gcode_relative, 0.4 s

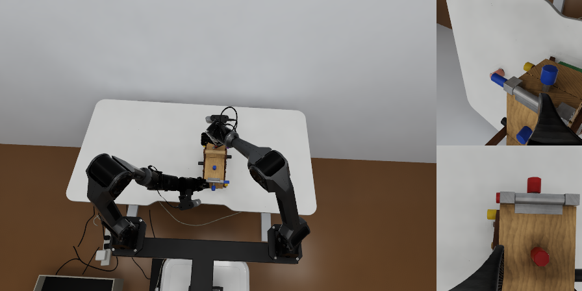R 394 -29 212, 35 -1 -94, 1 -100 1, 99. L 193 27 181, 22 -64 -74, -3 75 -66, 35. Camera -146 -27 1200, 47 0 -89, 5 -100 2

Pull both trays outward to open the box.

T1 G91 G1 X0.5 Y1.1 Z-9.1 A-0.1 B-0.4 C-0.6 S99.8
T2 G91 G1 X1.0 Y-0.6 Z-5.5 A-1.4 B1.8 C-1.5 S35.2
